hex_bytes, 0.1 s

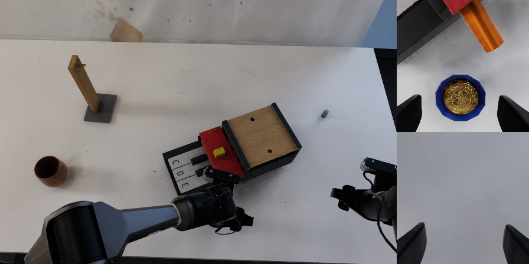R 376 756 201, 11 96 27, 94 -1 -34, 70. L 44 815 187, 3 99 12, 97 0 -25, 70. Camera 875, 0 89 46, 100 0 0

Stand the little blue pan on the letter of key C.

8008008008008008004D77FC8058308008008004CD
